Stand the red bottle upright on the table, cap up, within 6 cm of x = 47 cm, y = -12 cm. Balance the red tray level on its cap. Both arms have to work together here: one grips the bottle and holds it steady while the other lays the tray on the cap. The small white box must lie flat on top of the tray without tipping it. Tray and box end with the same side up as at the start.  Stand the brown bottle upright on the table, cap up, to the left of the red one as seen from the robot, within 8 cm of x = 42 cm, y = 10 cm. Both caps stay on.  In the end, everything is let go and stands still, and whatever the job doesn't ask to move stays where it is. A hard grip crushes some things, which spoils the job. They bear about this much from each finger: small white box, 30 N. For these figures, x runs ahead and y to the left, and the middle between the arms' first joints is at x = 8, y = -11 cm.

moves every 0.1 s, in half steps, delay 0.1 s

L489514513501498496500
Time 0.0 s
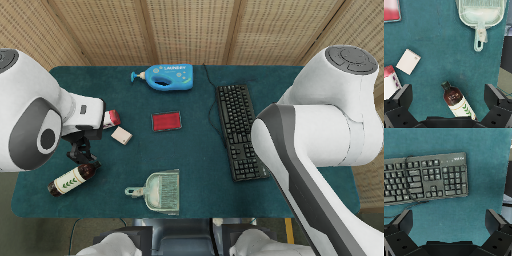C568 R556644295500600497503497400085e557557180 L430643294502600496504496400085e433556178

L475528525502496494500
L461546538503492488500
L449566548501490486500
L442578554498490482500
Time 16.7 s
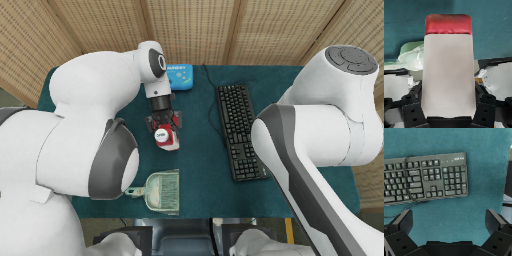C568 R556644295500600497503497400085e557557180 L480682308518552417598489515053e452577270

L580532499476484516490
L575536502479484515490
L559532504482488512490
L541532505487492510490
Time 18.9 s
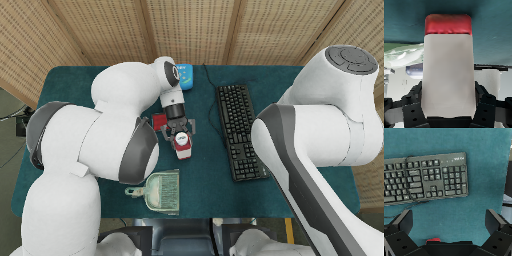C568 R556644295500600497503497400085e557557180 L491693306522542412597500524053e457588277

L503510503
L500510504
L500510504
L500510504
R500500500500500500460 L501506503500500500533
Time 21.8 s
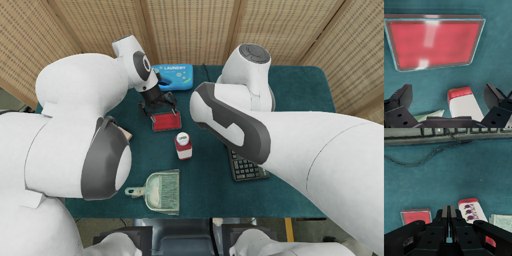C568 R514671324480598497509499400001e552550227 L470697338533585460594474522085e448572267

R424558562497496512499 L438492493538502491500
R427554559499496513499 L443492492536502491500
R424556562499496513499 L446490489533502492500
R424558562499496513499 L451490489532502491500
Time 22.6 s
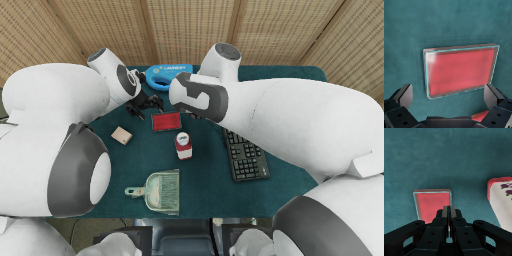C568 R496684338471596496512499401001e545557248 L458700343537592486592465515085e444567261

R448550544499498508499 L478484485512506496500
R461550534500498506499 L484482481508506497500
R470548527500500506499 L488480480506506496500
R477546521502500507499 L489480478506506496500
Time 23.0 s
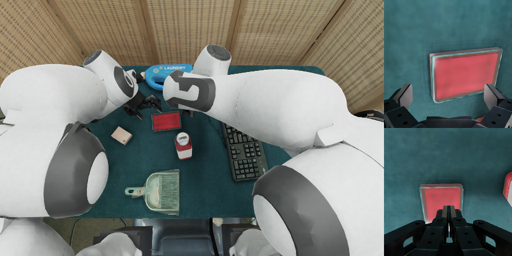C568 R491690342469595495513499401001e543561255 L457701343537592488592465515085e443566261

R480544518502500507499 L489480478506506496500
R481538516 L489480478506506496500
R483530515 L491482479506504496500
R485528516 L495484485
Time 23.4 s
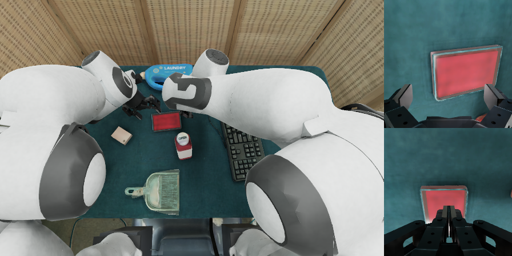C568 R490694342468595495513499401001e542563259 L455699342538592489592463512085e442565260

R486528514 L499490491
R489530513 L501498496
R489532511 L504504501
R489526511 L502508505
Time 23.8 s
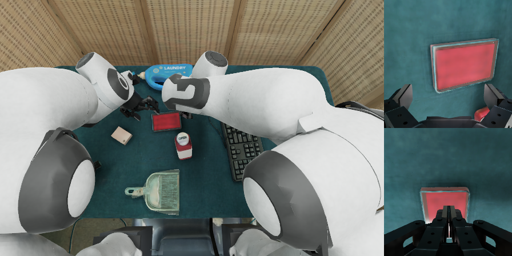C568 R490697343468595495513500401001e541564260 L455697340539591490592462511085e440563257

R489522513 L500508504
R489516513 L498508506
R489512513 L498508506
R489512513 L498508506
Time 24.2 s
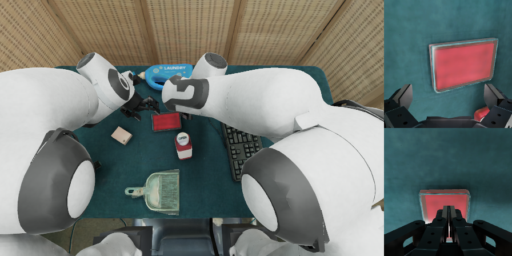C568 R490698343468595495513499401001e541565261 L456697340539592490592462511085e440563257

R489512511 L498508506
R492512510 L498506506
R495510507 L498506506
R498506506 L500504506
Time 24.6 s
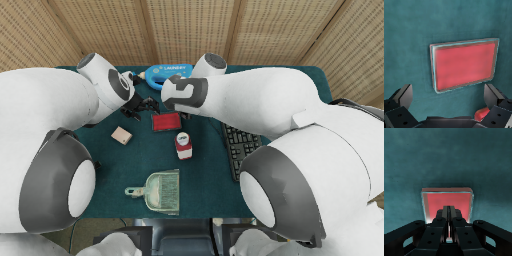C568 R488699344467594496513500401001e541566262 L455698340539592490592462511085e441563257

L500502506
L500500506
R501496498 L500498506
R501496496
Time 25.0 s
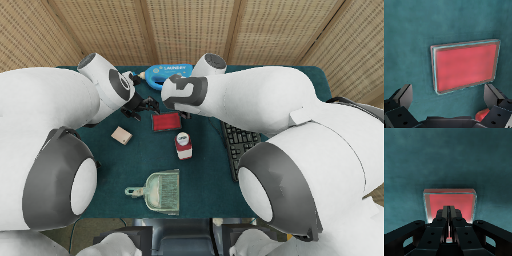C568 R488700345466594496513500401001e541567263 L455698341539592490592462511085e441564258

R501496496
R501496496
R501496496
R501496496
R501496496
R501496496 L501500496
R501496496
R501496496
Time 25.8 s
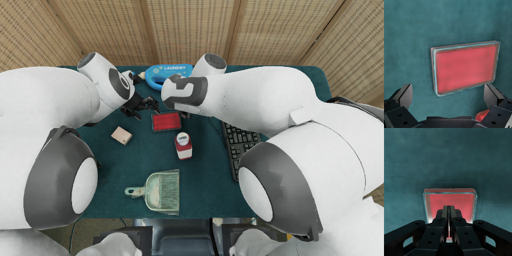C568 R488700345466594496513500401001e541567263 L455698341539592490592462511085e441564258

R501496496
R501496496
R501496496
R501498496
R501498496
R502498494
R502500494
R502500494
R502500494
hold
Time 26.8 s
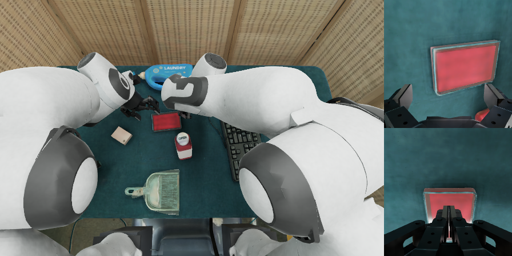C568 R488699344466594496513500401001e541566263 L455698341539592490592462511085e441564258

hold
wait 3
R499508502 L507516503
R499514502 L517532507
R501526503 L522550504500498500500
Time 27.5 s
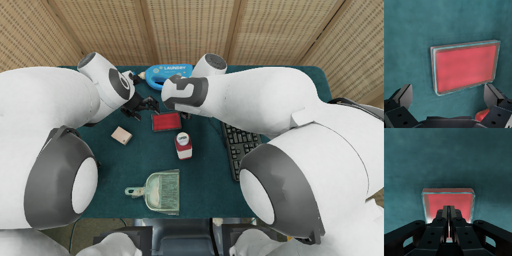C568 R489699344466594496513500401001e541566262 L456699341539591490592462512085e441564259

R500534504 L526558504
R502538507 L523556507
R499544514 L519544507
R496548520 L513532510
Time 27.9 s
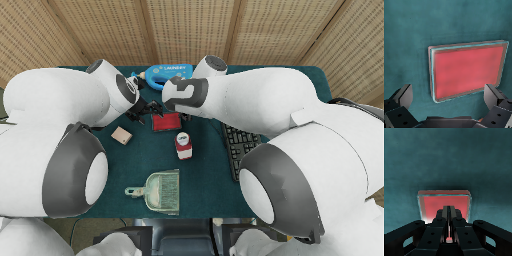C568 R489701342466594495513499401001e541567263 L459707339539591489592462514085e443567262

R495548524 L510520513
R495546524 L508514507
R492542525 L506510502
R490534526 L504508500
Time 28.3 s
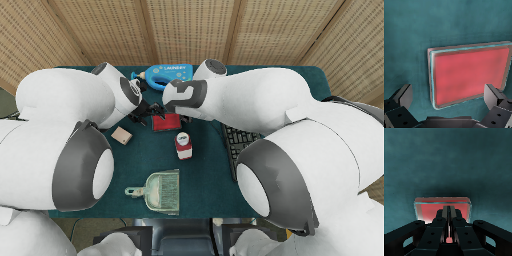C568 R490705342467594494513499401001e540568265 L460709339539591489592462514085e444568264

R490532526 L504508500
R489530528 L503506499
R490530524 L503506499
R494530521 L502504501
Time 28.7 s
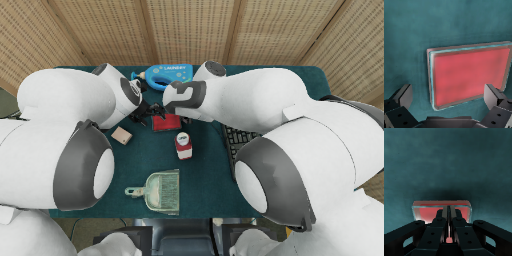C568 R490706342467594494513499401001e540569265 L460709339539591489592462514085e444569264

R494528521 L502504501
R494526521 L502504501
R494522521 L503504499
R492522520 L501502496
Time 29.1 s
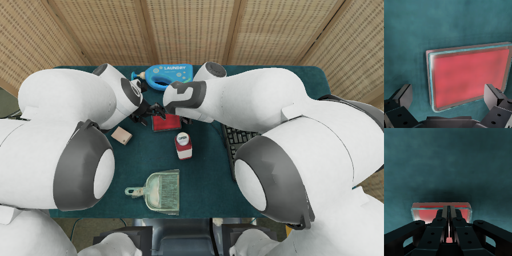C568 R490707342467594495513499401001e540570266 L460710340539592490592462512085e444569264

R492520520
R493516517
R495508513 L497498501
R497502507 L497496501
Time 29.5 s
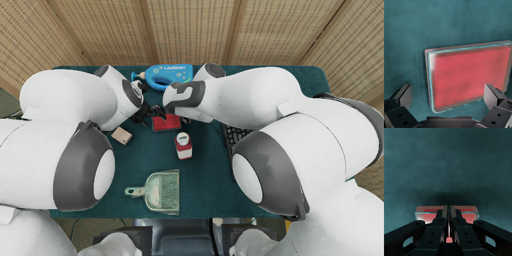C568 R489710344466594496513500401001e540571268 L460710339539592490592463512085e444569264

R499496502
R499494497
R500494494 L502496501
R502494494 L502496501
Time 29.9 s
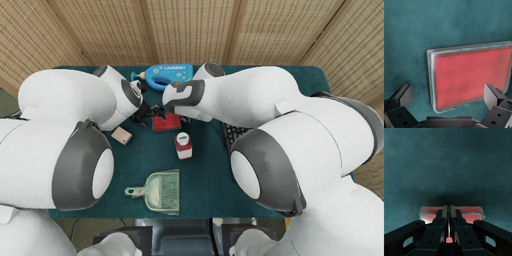C568 R489710345466594496513500401001e540572269 L460710339539592490592462512085e444569264

R502496494 L502496501
R504496495
R504496495
R504496495
R504496495
R504496495
R502496494
R502496494
R502496494
R502496494
R502496494
R501496496
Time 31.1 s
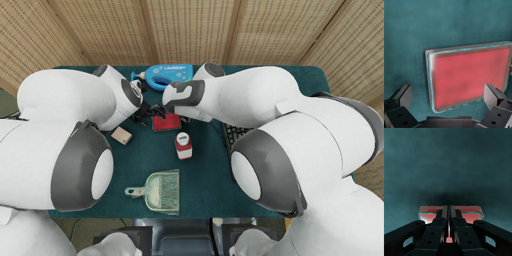C568 R489710345466594496513500401001e540572269 L460710339539592491592462512085e444568264

hold
hold
hold
hold
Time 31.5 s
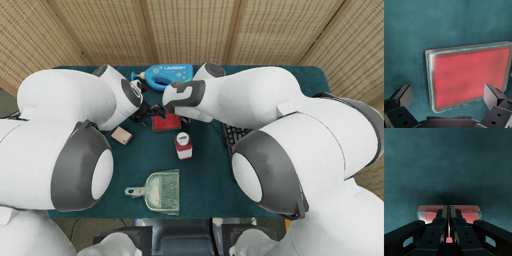C568 R489710344466594496513500401001e540571268 L460710339539592491592462512085e444568264

hold
R497520503 L501504498497500501480
R494536504 L503506499497500501480
R495546502 L504506500499500502481
R497552503 L507506503499500502495
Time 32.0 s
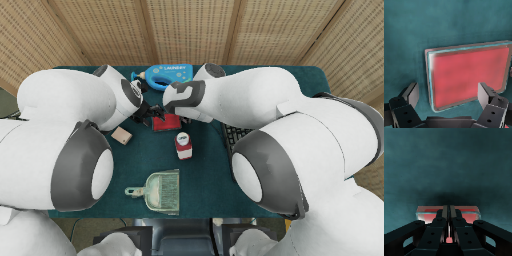C568 R489711344466594495513500401001e540571269 L460710339539591490592462512065e444568264

R496544505 L514506503
R496542505 L517506505
R497542503 L521506506
R497542503 L522506509
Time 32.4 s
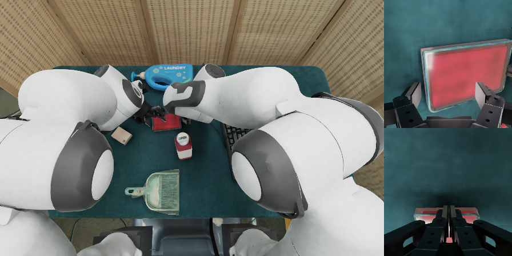C568 R489711344466594495513500401001e540572269 L462710339540591490592461511065e444569264

R497542501502500501499 L524506510
R498542499501500503499 L526506510
R498542499500500504499 L527502508
R498542499500500506499 L526498504
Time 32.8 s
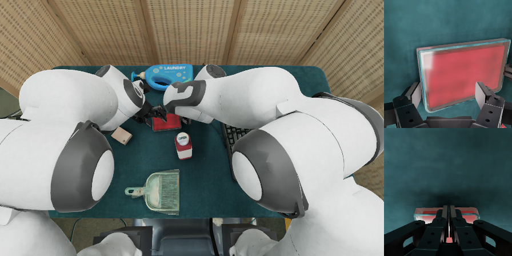C568 R489711344465593496512500401001e540572269 L462710339540591490592461511065e444568264

R498542499500498506499 L527490502
R497542501499498508499 L529480498
R496542500499498508499 L527472498
R494542500499498508499 L526466495
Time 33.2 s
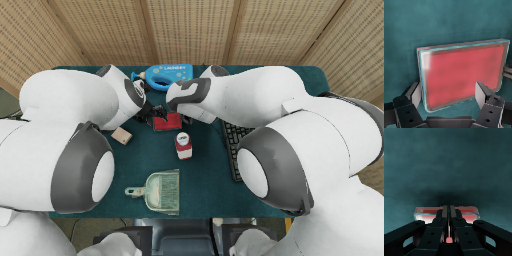C568 R490711344461592496512501401001e542572270 L464709339540591490591461512065e444568263

R492542499497498507499 L524462492
R489544500497498507499 L523462490
R490546498497498507499 L525462486
R491548496496498509499 L525464486
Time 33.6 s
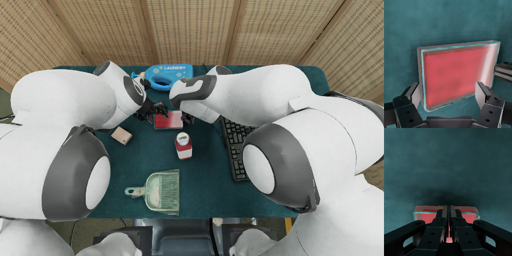C568 R491711344458591496512501401001e544572270 L465704340541591492591461512065e444566261

R493550497496498509499 L526464484496502505500
R493552495496498509499 L526466484496502505500
R498556495496498509499 L526468484496502505500
R500560494494498509499 L526470484496502505500
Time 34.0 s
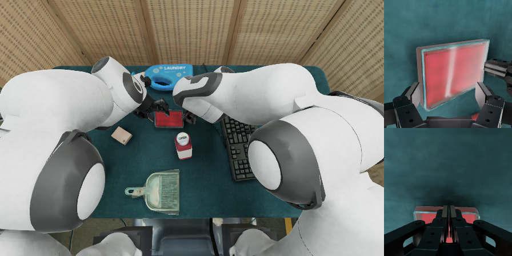C568 R492711344454589496512502401001e547572271 L467699341541591492591460513065e443564258

R503562493495498507499 L526474484496502505500
R506566491494498504499 L524478484495502507500
R507568492 L520484482495504507500
R510572491 L517490483495504507500
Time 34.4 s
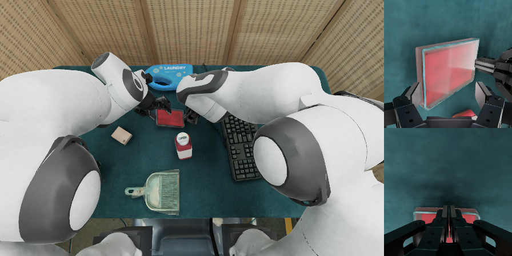C568 R493711344452588496512502401001e548573272 L469695341542591492591460513065e443563256

R508570490 L508498484495502507500
R506570491 L501504486495502507500
R506570491 L490506487495502507500
R504568491 L479506487495502507500
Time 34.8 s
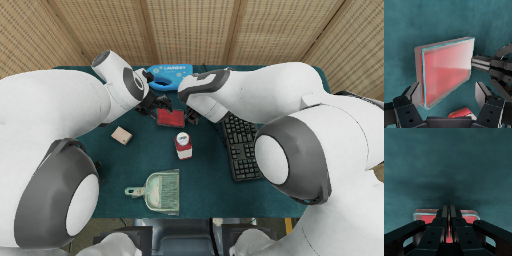C568 R494711344452587496512502401001e549573272 L470694341542590492590459512065e443562255

R504568491 L465510490497502497500
R504568491 L453514494500502485500
R504568491 L450518495503502471500
R504568491 L454524497505502459500
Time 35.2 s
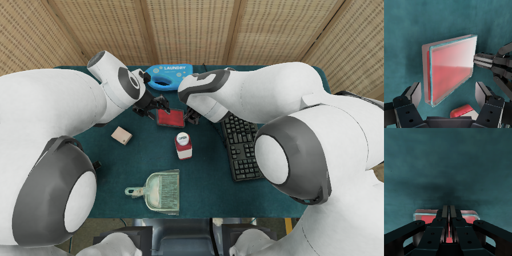C568 R494711344452587496512502401001e549573272 L466693340548587491588453512065e440562256

R504568491 L462530498507502455500
R504568491 L472536500507502455500
R504568491 L480540503505500455500
R504568491 L483540506506500453500
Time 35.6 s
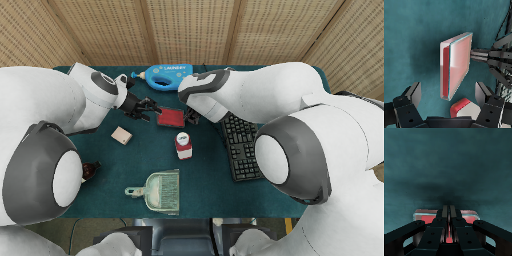C568 R494711344452587496512502401001e549573272 L460695338568573494573433510065e434565260

R504568491 L483540510506502453500
R504568491 L481540516506502453500
R504568491 L498540521506502457500
R504568491 L515540523505500461500
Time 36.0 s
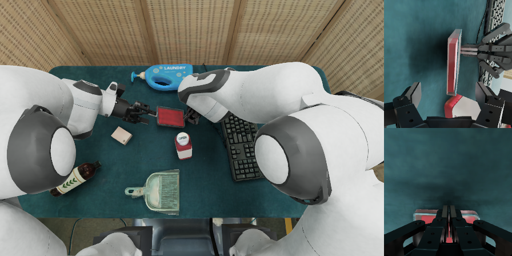C568 R494711344452587496512502401001e549573272 L457696338584554497554416507065e428570266

R504568491 L530536523503500475500
R504568491 L536532518501502486500
R504568491 L533524515
R504568491 L529518514
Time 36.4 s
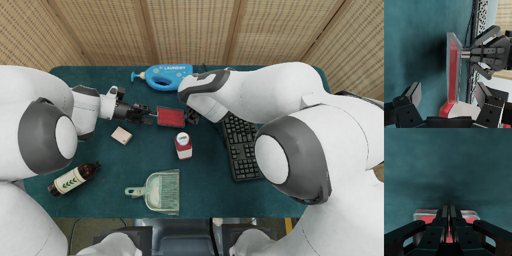C568 R494711344452587496512502401001e549573272 L462699339589545497545411506065e426575271

R504568491 L521518513
R504568491 L517520511
R504568491 L518522509
R504568491 L516524508
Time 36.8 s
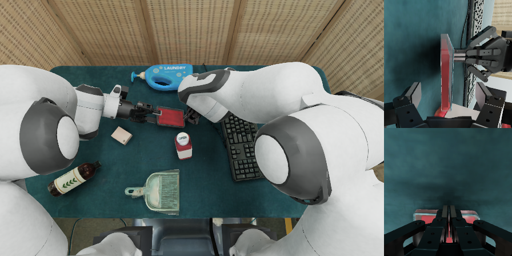C568 R494711344452587496512502401001e549573272 L464698340590544497544410505065e426575272

R504568491 L512526509
R504568491 L508526507
R504568491 L505528509
R504568491 L503528508
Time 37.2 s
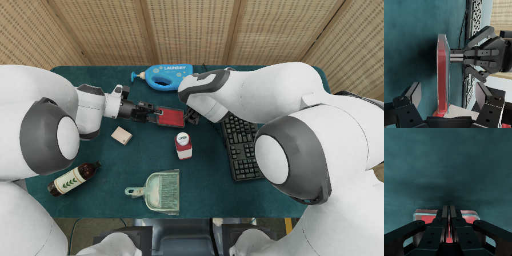C568 R494711344452587496512502401001e549573272 L465698340590543497543410505065e426575272

R504568491 L503528508
R504568491 L503526508
R504568491 L502520505
R504568491 L500512504
R504568491 L497504503
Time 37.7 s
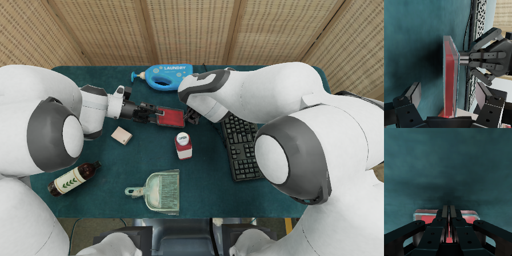C568 R494711344452587496512502401001e549573272 L466701341590544497544411506065e427577273

R504568491 L496498500
R504568491 L496496500
R504568491 L496494499
R504568491 L499494497
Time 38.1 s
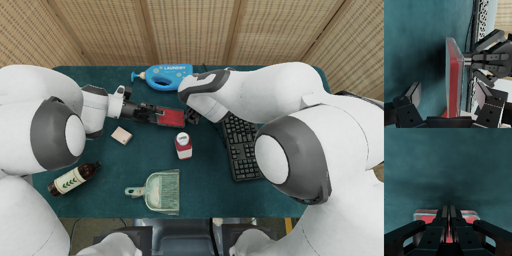C568 R494711344452587496512502401001e549573272 L466702342589545497545411506065e427578274

R504568491 L501494496
R504568491 L501494496
R504568491 L501494496
R504568491 L501494496
R504568491 L501494496
R504568491 L501494496
R504568491 L500494496
R504568491 L499494497
R504568491 L499494497
R504568491 L500496496
R504568491 L500498496
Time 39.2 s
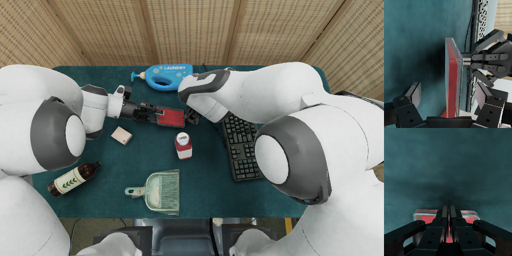C568 R494711344452587496512502401001e549573272 L466701342589544497545411505065e427577274

R504568491 L500500496
R504568491 L500500496
R504568491
R504568491
R504568491
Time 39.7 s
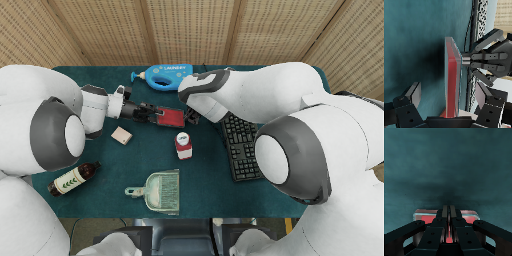C568 R494711344452587496512502401001e549573272 L466701341590544497545411506065e427577274

R504568491
R504568491
R504568491
R504568491 L500500500500500500460
R504568491 L500500500500500500460
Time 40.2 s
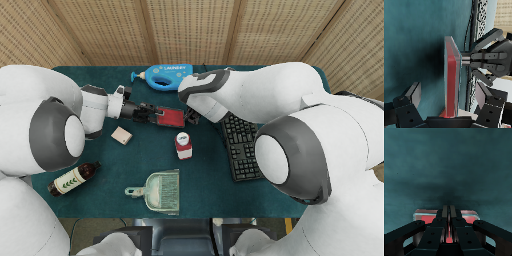C568 R494711344452587496512502401001e549573272 L466701341590544497545411506065e427577274

R504568491 L500500500500500500460
R504568491 L500500500500500500460
R504568491 L500500500500500500464
R504568491 L500500500500500500476
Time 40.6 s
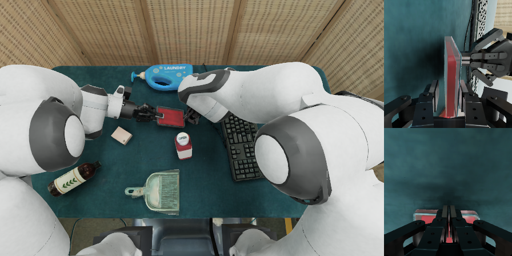C568 R494711344452587496512502401001e549573272 L466701341590544497545411506014e427577274

R504568491 L500502500500500500487
R504568491 L500502500499500502487
R504568491 L500502500497498501487
R504568491
R504568491
R504568491
R504568491
R504568491
R504568491
R504568491
R504568491
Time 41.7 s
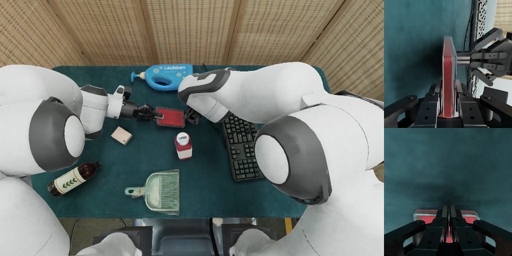C568 R494711344452587496512502401001e549573272 L466701341589545497545411506014e427577273

R504568491
R502568490
R502568490
R502568490
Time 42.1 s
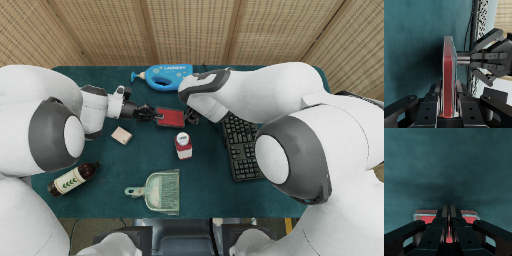C568 R494711344452587496512502401001e549573272 L466701341589545497545411506014e427577273

R502538494498498499540
R501508498500500500540
R500492500500500500540
R507476498499498502540
